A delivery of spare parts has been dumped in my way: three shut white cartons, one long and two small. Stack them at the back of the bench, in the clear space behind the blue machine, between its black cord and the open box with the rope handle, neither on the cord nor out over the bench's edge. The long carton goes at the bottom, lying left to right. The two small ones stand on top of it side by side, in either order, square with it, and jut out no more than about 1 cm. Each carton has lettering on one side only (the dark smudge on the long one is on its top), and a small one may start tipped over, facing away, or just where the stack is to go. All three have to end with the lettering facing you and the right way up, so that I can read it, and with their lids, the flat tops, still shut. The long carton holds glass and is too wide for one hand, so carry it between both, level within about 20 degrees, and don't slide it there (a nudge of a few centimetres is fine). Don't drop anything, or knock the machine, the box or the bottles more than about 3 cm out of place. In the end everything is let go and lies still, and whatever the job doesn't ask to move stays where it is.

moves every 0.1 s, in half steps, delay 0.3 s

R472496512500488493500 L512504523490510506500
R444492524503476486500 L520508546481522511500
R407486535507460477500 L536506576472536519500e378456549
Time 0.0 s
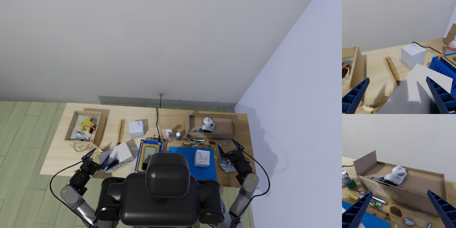C563 R596778337466528590594500535101e578759224 L390779320538525589592499461101e411760220

R385484538509452472500 L545512592463544524500e354436583
R375484533508446467500 L555516596463550531500
R375486525509444464500 L553514597467550534500
R382492512512444462500 L557512596469548537500
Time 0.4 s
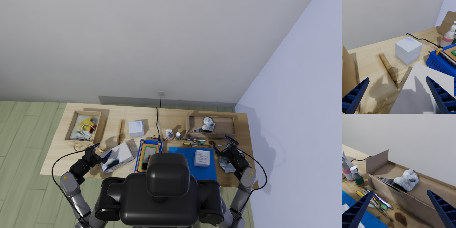C563 R579777343449532580581485557101e582759229 L396781334552547572581499442101e395754231

R387494502512444462500 L560512597471548538500e448406687
R399500490511444461500 L564514592475548540500e484408689
R409502484513444460500 L561516587478548546500
R424504473513446460500e550454552 L574516577483548545500
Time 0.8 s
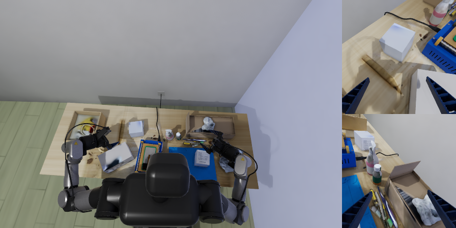C563 R555776345431543559546463581101e590756240 L409785353556574538557499418101e380741263

R435502469513446460500e554442552 L583512574488548542500
R453504460512446458500 L577524552492538533500e585466612
R464502459512446458500 L564532534495528526500e571474576
R480500458512448458500e543426556 L534534515496516516500
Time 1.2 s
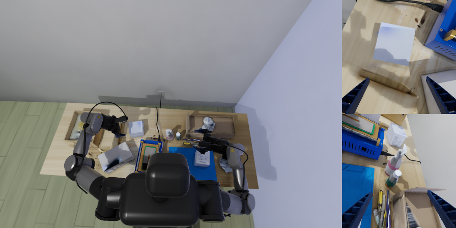C563 R539776340428559536500448586101e598749251 L421790368536593510527500404101e387730295

R492500458513448455500e543412556 L520530507500506507500
R511506456510448454500 L504518502
R522506459510448454500 L503508498e496480505
R539516463510450454500e518428538 L503500501e494472506
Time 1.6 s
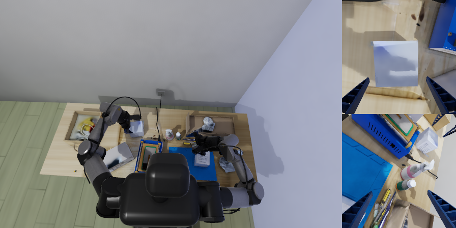C563 R535777331440578516453449572101e605737262 L430796372526597504514500401101e397726308

R550524463509452453500e516426530 L492498502
R571540462505454450500
R576546464504452451500
R573550470503460459500e503466510 Le496478505
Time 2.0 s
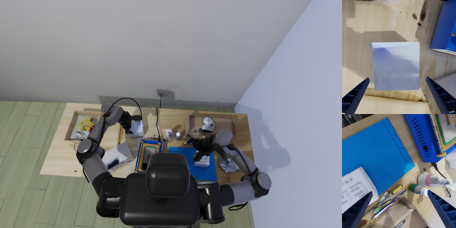C563 R542781322465594504417468546101e609725270 L431797372525597504514500401101e397724308

R566552474502466464500e506468506 Le496472505
R545544482500480477500 L493498500
R520532490498490489500
R507516496
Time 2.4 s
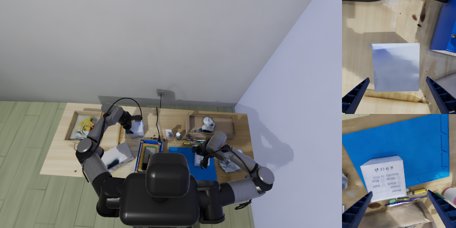C563 R557791317495600501402495518101e610718272 L431797372525597504514500401101e397722309

R502508496e502488503
Re502486503
hold
hold
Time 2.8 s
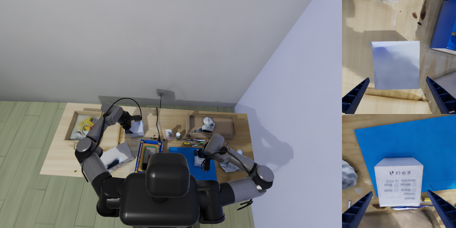C563 R560796315500600500401500513101e610717273 L431797372525597504514500401101e396721309

hold
hold
R501502502 L502502503
R502502503 L504504507
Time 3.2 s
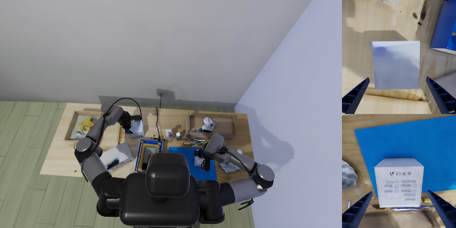C563 R560796315500600500401500513101e610716273 L431797372525597504514500401101e396721309

R499508503 L506510506
R498514501e501478509 L505514501
R497516499e502474511 L504516500e506492506
R505514501 L506518499e506490506
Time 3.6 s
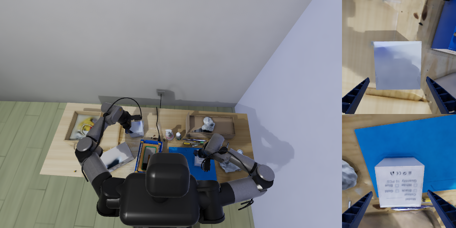C563 R560796316500600500401500514101e610715273 L431797373525597504515500401101e397721309

R503516501 L500516500
R500516500 L503516501
R499522498e499494505 L507522500
R499528498e498494508 L509528499
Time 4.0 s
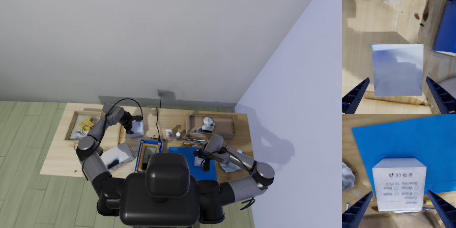C563 R560799316500600500401500514101e610713275 L432800373525597504515500401101e398720310

R504532500 L509536499
R502538499 L511540498
R498528497 L508530498
R499516494 L505516497
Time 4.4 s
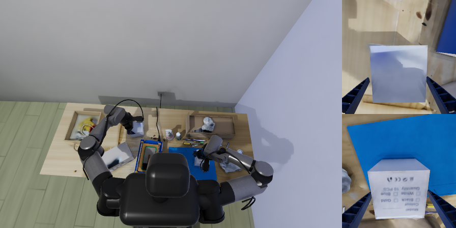C563 R560804316500600500401500513101e609714276 L433805374525597504515501401101e399722311

R499506498500500500460 L502506499500500500460
R499504498498500501460 L502504499499502498460e503492505
R499502498498500501460e500492504 L502504499499502498460e503492505
R499502498500500500460e500492504 L499504498498500501460
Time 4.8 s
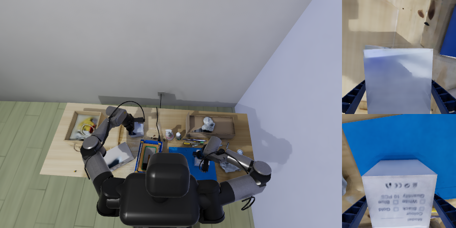C563 R560808316500600500401500514095e609716276 L434809374525597504515500401095e401724311

R499502498500500500460 L501504497499500503460
L501504497
hold
hold
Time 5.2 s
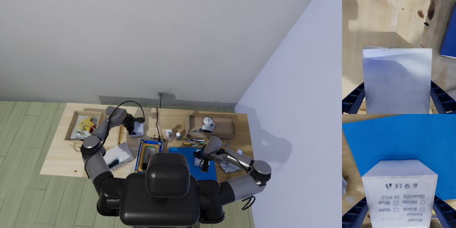C563 R560808316500600500401500514095e609715277 L434809374525597504515500401095e401723311

hold
hold
hold
hold
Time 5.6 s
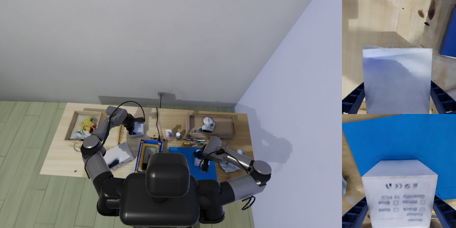C563 R560808316500600500401500514095e609715276 L434809374525597504515500401095e401723311

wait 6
R499490498 L497492499
R496478498500496500490 L497480502499502498490
R489468497500480500490 L473468509499512498490
R479464501503468501490 L451460522502518499490
R466472497503452501490 L419468516502526499490
R456482493502440499490 L404478506502534499490
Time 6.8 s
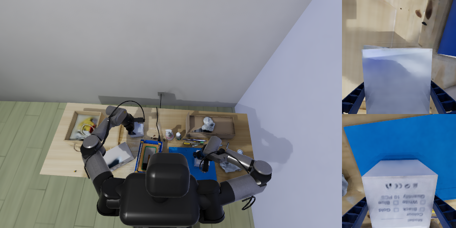C563 R559805314500600499400500508095e609714277 L432806374525597501509499400095e402722312

R449490489500434500490e483500538 L392488483500536500490
R447494490501434502490e480496540 L396490466501536497490
R450494490502434499490 L396494446502536499490
R449496489502434499490 L396498431500534500490
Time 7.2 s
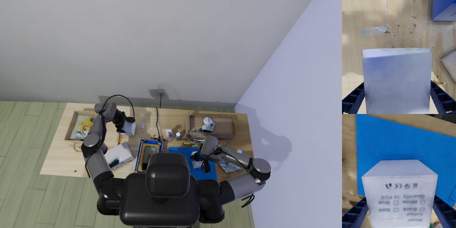C563 R551801312500600499405499468095e607715281 L413803373525597496484499401095e402720312

R446500488501434502490 L415506425500534500490
R449502489500434500490 L429512428500532500490
R454506490502438499490e466494548 L454518446500524500490e461488465
R455510492503440501490e466486548 L472524465500512500490e480492482
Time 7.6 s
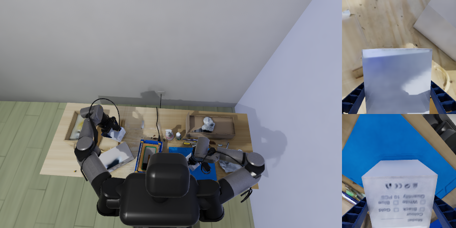C563 R541801310500600499431499427095e602716289 L393803360523597489459499409095e394719307

R471518494502456499490 L488522484
R479524496500472500490 L493518497
R492526498500486500490 L500512504
R500526500e490488515 L502508503
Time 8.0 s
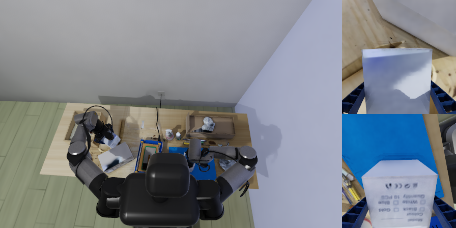C563 R532803308500600500466500406095e597717296 L386808352521597486448499415095e387718301

R503518498e490478515 L504506502502500499514
R507508503 L504506502502500499506
R508506505501500497514 L502506503502500499505
R508506505501500497507 Le505488509
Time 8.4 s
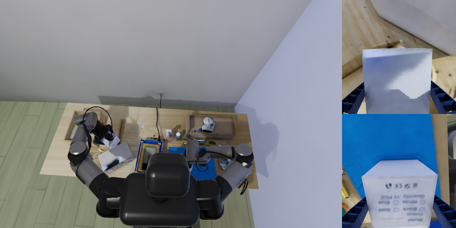C563 R530808307499600499472499404095e594718298 L386809352522597486448499414096e388719302

R508506505501500497506e495486508 Le504486507
R504500502e495484508 L494496501
R504498502
hold
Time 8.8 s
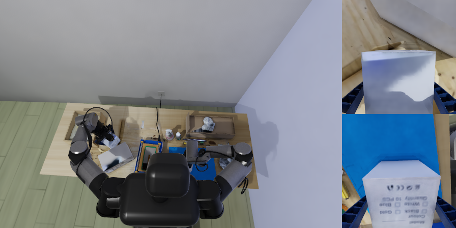C563 R531809307500600499472499404100e594717300 L386810352522597486448499414100e388719302

hold
hold
hold
hold
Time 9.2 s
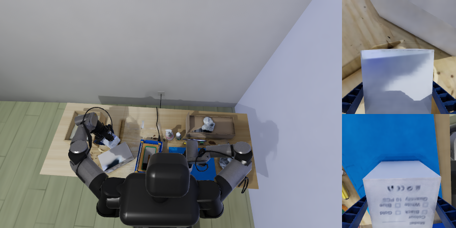C563 R531809307500600499472499404101e593716300 L386810352522597487448500414100e388718302

hold
hold
R500492500 L498492501
R500484500 L497484502
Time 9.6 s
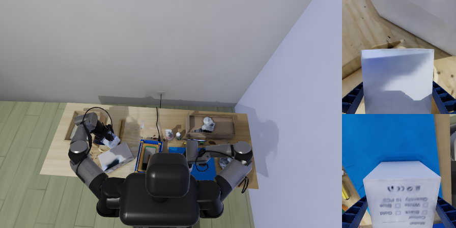C563 R531809307500600499472500404101e593715300 L386810352522597487448500414100e388718302

R499474503 L495474503
R499466503 L496470505
R499460503e499458505 L494464506
R499456503e499454505 L492462507
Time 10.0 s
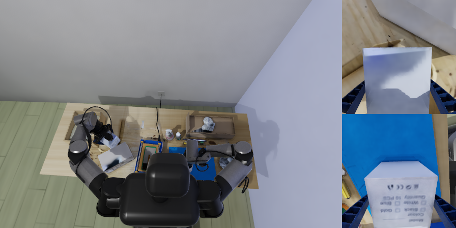C563 R531806307500600499472499404101e594713300 L385807352522597487448500414100e387716302

R494446510500504500500 L488452507
R488440514498510501500 L485442506
R462440534494526506500 L473434490508488498500
R444442547490542506500 L463432473516478495500e437430421
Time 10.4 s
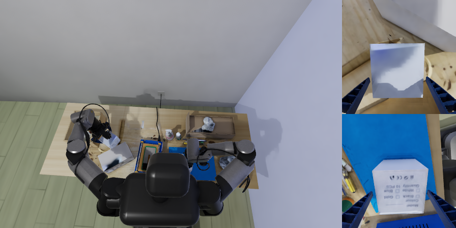C563 R531797307500600498470498405101e593706301 L384799353522597486448500414100e385711300

R421452559486554508460e448476542 L455446432516464493460e422416374
R408462560483558510460e441482545 L461464400517454490460
R401472557483560510460 L477482379512448488460
R394478549483562510460 L492494370504442488460
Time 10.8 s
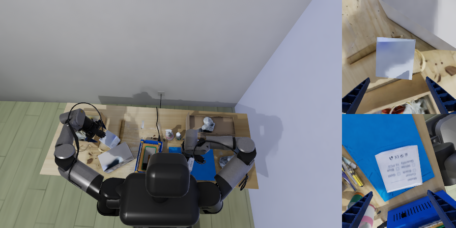C563 R521786314494599490444489418087e587702306 L378786349527596500463511408087e378700287

R390482542481560511460 L506510369501438490460
R388484539481560511460 L509516374498436492460
R388488534481560511476 L516516383496438493476
R386492531481560511493 L516512395497440495493
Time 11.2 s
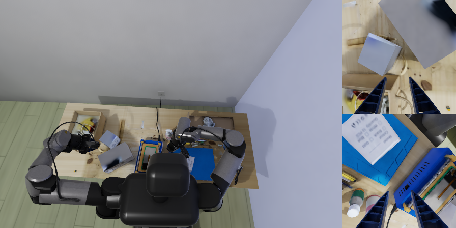C563 R500781325481597482415475453025e575702314 L375783325530593521504520402024e373682261

R385496526481560511500 L514508422496456498500
R383498523481560511500 L511504444496468498500e525466483
R384500516479560512500 L508500474497484499500e515480498
R384504513481560511500 L502502487
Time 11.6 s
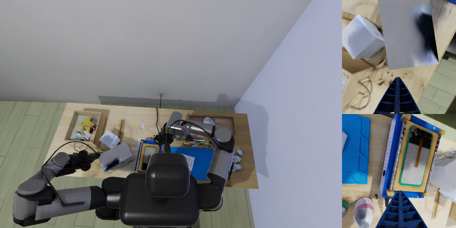C563 R477780332465592482406465500000e562705318 L377786305523593530543518412000e378670248

R386512508480560510500
R388516499480558510500e433532500
R394522491482556509500e436534498
R396524478481554511500
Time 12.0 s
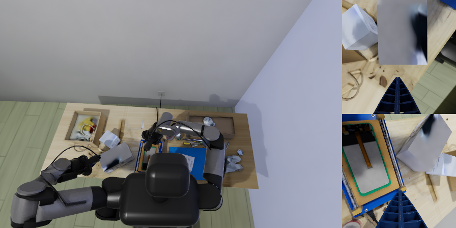C563 R453780335450586488421461547000e550709320 L378786302521593531549517415000e380666246

R423524476486540508500
R447522478491526505500
R475512489497514502500
R493504492
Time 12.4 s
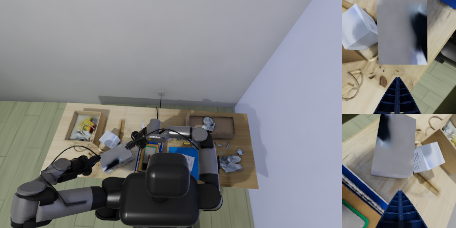C563 R434785334442582499449465578000e538713320 L378786302521593531549517415000e380666246

hold
hold
hold
hold
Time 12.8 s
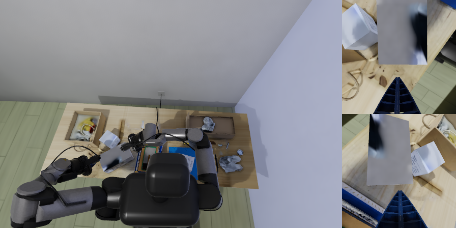C563 R431786332442581501454466582000e535714319 L378786302521593531549517415000e380667247

R499524498 L503524501
R499548498 L504546502
R501570495 L506564499
R499576494 L504572500
R495570491 L508566502
R492558491 L508554505
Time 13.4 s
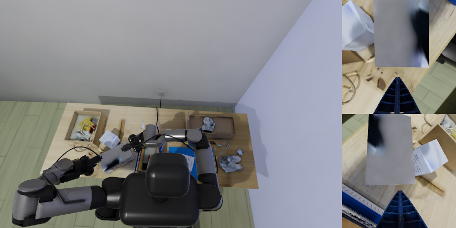C563 R431793333441581502454465581000e534718319 L379794303521593531549517415000e377671250

R492534491 L508528505
R492514491 L509510504
R494504494 L504502502
R496502498
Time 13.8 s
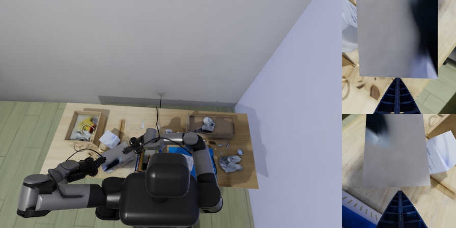C563 R430804331442581501454465582000e531724317 L381805303521593531549517415000e373678255

hold
hold
R500500496
R500502496
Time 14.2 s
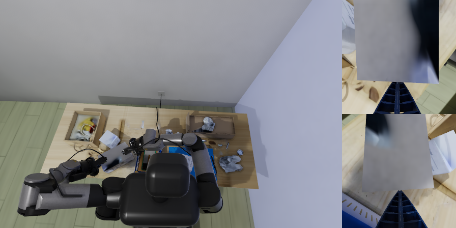C563 R429805331442581502454465582000e530725316 L381805304521593531549517415000e373679255

hold
hold
hold
hold
R493500497 L507500503
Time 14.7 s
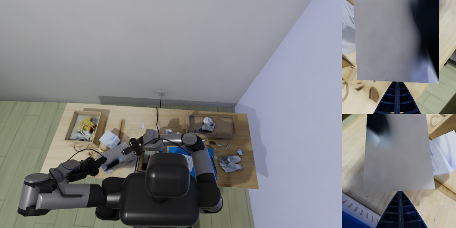C563 R429805331442581501454466582000e530725316 L381805304521593531549517415000e373679255

R490500494 L510500506
R489500493 L513500506
R487498494 L514500508
R489494493 L513496506
R490490492 L513492506
R489478490 L512482504
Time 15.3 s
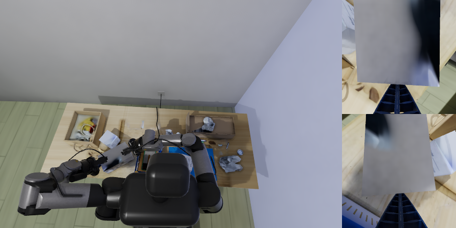C563 R428806331442582502454466582000e529725316 L382805304520593530550517415000e373679256

R489468490 L512474504
R489456493 L512464504
R489450493 L512458504
R489454493 L510464506
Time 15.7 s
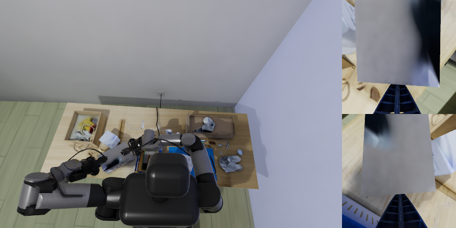C563 R428804330443582502454466582000e529723316 L382802304520593530550517415000e374676255

R489462493 L510472506
R488474491 L509484504
R488484491 L509492504
R488488491 L512496504
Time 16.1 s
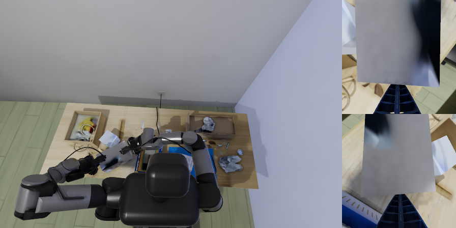C563 R428797331443582502454466582000e530720317 L382796304520593530549517415000e376672253

R488488491 L512498504
R488490491 L512498504
R488490491 L511498503
R488490491 L511498503
R489490490 L511498503
R489490490 L510498506
R488490491 L510498506
R488490491 L510496506
R488490491 L511498503
R488490491 L511498503
R488490491 L511498503
R492468498498500504500 L510476517501504497500
R497446507498504504500 L511454531501506497500
R500418523500508504500 L513430553503512498500
R504406530500512504500 L516418565502516499500
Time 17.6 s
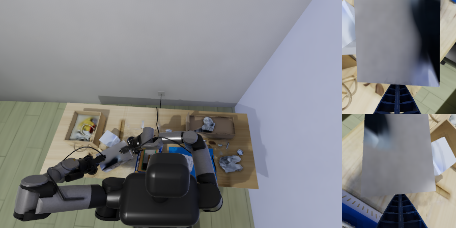C563 R429796331443582502454467582000e531717318 L382794305521593530549516414000e377670252

R508402542500512504500 L520414581503516501500
R514408547500512504500 L524418588503516501500
R518418557500514504500 L531428595502516499500
R522426564500514504500 L537438601503518498500
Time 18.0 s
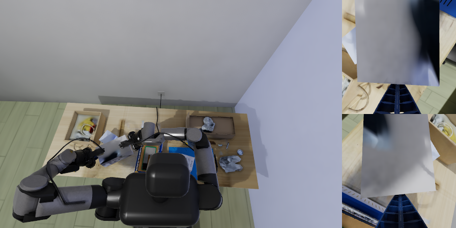C563 R432781338444583507461467586000e534710320 L384779316524593528542516411000e379667253

R527440572500514504500e520490502 L543452607503518498500
R531450575500514504500e519498500 L546460612503516498500
R534470577500514504500 L551476616505516497500
R537482578500514504500 L554486617504516495500
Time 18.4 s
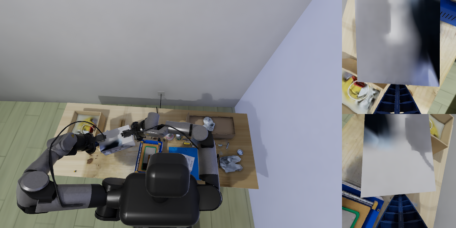C563 R439768352445582513471466589000e539705321 L389767335526594524531516406000e376675261

R541504576499516503500 L560504616504516495500
R542520575499516503500 L561514615506516494500e534606615
R538542564499514503500 L558536601504516495500e548578604
R534556554498514504500 L556552590502516496500
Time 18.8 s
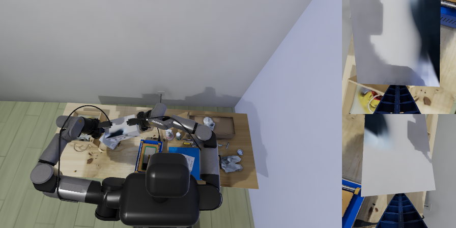C563 R448766369446582519480465592000e542706321 L396766357528594522521516404000e373697277

R525576534499514503500 L547572572501516497500
R521586523499516503500 L545582559501516497500
R513596502498514501500 L536592541501514497500
R508600490498512501500e502564487 L532596530501514497500
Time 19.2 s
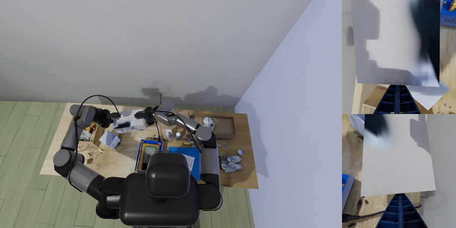C563 R457777381448582526491465593000e543712320 L405777374531593519510517402000e382713296

R499588482499508503500e499560487 L524586516500512496500
R492576479497508507500 L520574509501510497500
R489548486498504504500 L516548507501506497500e523512514
R488530488 L515530502
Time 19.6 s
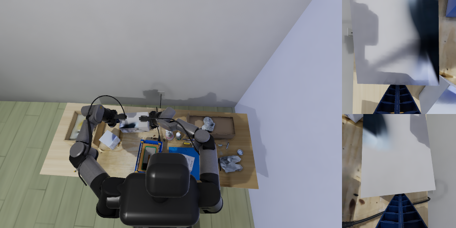C563 R462797382452582530500465594000e543722319 L408797380533593516500517401000e392722305

R485510495 L512512504
R488506496 L514508503
R492498498 L508502502
R497496495 L504500502
